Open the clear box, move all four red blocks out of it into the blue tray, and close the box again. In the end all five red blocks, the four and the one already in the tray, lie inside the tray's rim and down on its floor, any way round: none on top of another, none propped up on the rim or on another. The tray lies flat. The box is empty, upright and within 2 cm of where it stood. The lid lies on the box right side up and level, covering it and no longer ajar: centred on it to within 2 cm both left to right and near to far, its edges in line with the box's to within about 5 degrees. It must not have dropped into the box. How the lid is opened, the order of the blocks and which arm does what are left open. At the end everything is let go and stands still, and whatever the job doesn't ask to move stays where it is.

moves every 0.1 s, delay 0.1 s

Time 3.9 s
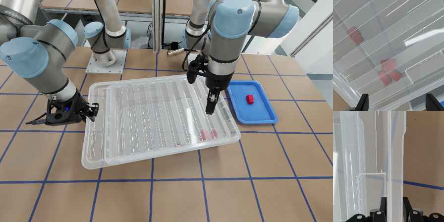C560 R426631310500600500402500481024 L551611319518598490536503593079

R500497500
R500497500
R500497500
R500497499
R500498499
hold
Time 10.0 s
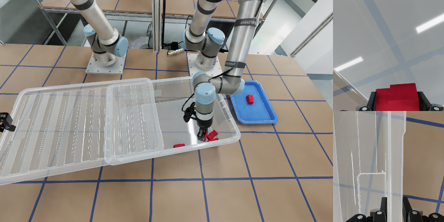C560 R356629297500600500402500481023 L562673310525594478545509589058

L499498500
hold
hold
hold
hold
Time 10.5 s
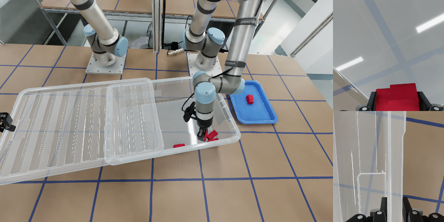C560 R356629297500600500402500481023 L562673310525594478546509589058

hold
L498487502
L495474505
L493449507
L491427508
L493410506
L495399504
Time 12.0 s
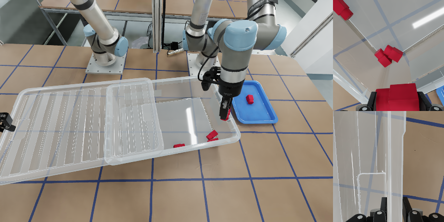C560 R356629297500600500402500481023 L569621317525594478546509588058

L592523545
L591536545
L587548543501500499460
L584556542501500499460
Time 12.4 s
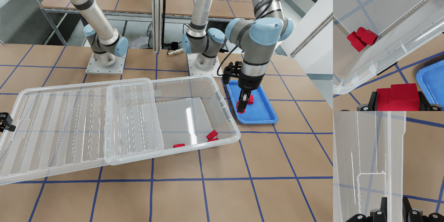C560 R356629297500600500402500481023 L594624328525595479545508589055

L580564540501500499460
L577569539
L573573537
L570575536
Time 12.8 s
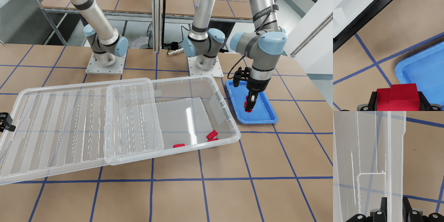C560 R356629297500600500402500481023 L611636337525594479546507589055

L560567531
L550557526
L534540518
L522525512
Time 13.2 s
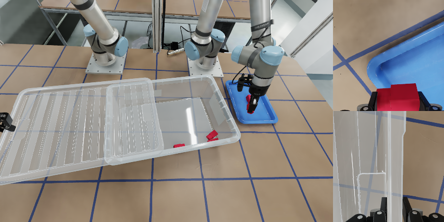C560 R356629297500600500402500481023 L628655345526594480546507589055

L512514507
L506507504
L503504502
L502503501
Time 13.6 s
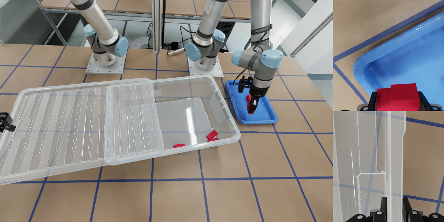C560 R356629297500600500402500481023 L632659347526594480546507589055

L501502500
hold
hold
hold
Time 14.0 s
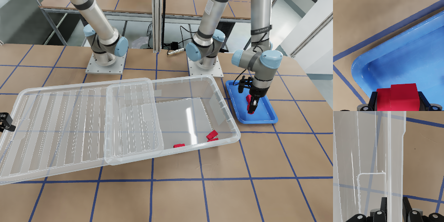C560 R356629297500600500402500481023 L633660347526595480545507589055

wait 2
L500509503504500498490
L500519506507500497490
L500529507507500497490
L500536506505500497490
L500536504503500498490
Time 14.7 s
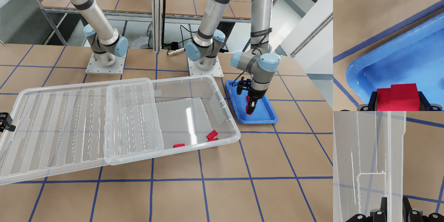C560 R356629297500600500402500481023 L633663348527595484545502589055

L499535503
L499526502
L499518501
L499510501500500500524
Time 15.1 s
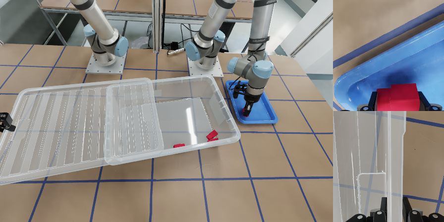C560 R356629297500600500402500481023 L633671349528595485545500589055

L499504501500500500524
L499502501500500500524
L499501501500500500524
L499500501500500500524
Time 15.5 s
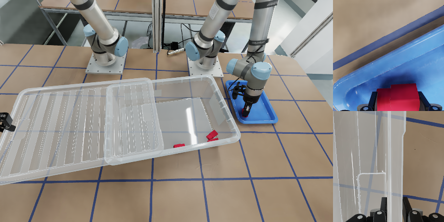C560 R356629297500600500402500481023 L633673349529595485545500589055

L499500501500501500509
hold
hold
hold
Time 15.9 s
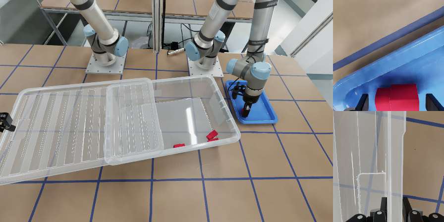C560 R356629297500600500402500481023 L633673349528595485545500589079

hold
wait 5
L499486499
L498472499
L489449495501502501500
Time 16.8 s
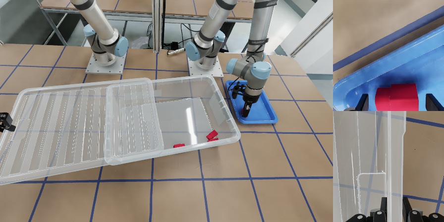C560 R356629297500600500402500481023 L632672349528595485546500589079

L480430491501504501500
L467417485501507501500
L456411481501510501500
L447410478501512501500
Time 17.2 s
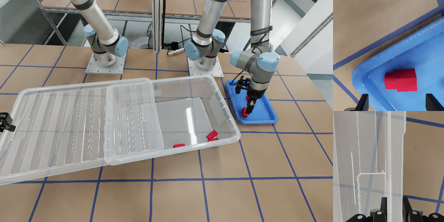C560 R356629297500600500402500481023 L629658347527595485548500588079

L440411476501513501500
L431418472502514501500
L424425469502514501500
L415438465502518501500
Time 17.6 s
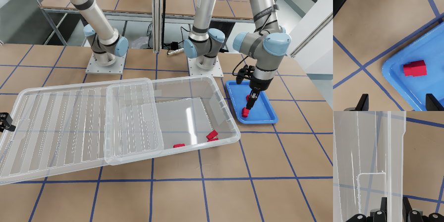C560 R356629297500600500402500481023 L617639342525595483556500583079

L409449462502521502500
L403463460502524502500
L400474459503525502500
L397485458503525502500
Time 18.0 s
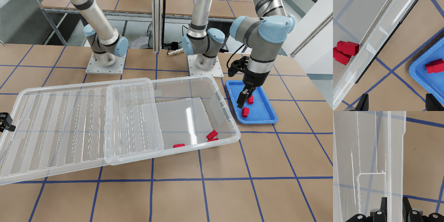C560 R356629297500600500402500481023 L594624332521596481570499572079

L396492457503525502500
L395497456503525502500
L395499456503524502500
L395504456503525502500
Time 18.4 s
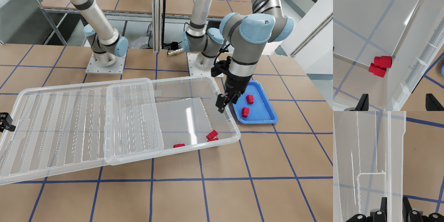C560 R356629297500600500402500481023 L570620321515597479583499556079

L395507456503525502500
L401521456503526503500
L406533456503526503500
L422555458502520502500
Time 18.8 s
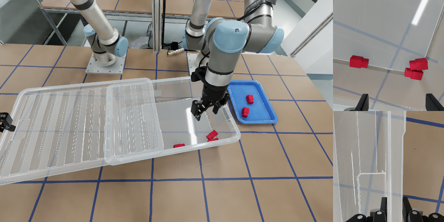C560 R356629297500600500402500481023 L548621312510597479592500540079

L436572461502514501500
L456587466501508501500
L472596471501504500500
L485589478
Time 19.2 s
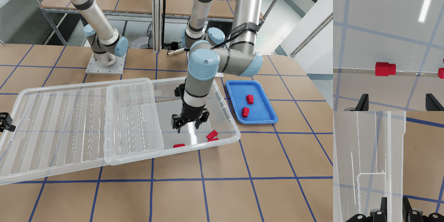C560 R356629297500600500402500481023 L530634302505598480597501525079

L492578484
L496556491
L498536495
L499521498
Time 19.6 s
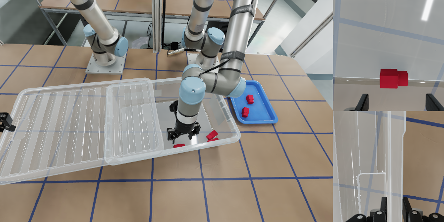C560 R356629297500600500402500481023 L527655296504598480597501524079

L499512500
L499506501
L500502501
hold
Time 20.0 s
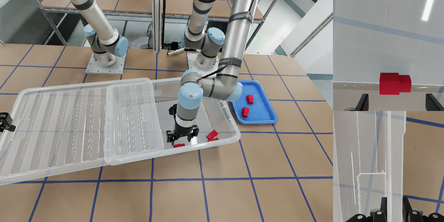C560 R356629297500600500402500481023 L527660295504598480597500523079

L500497501
L500497501
L500497501
L500496500
L500496500
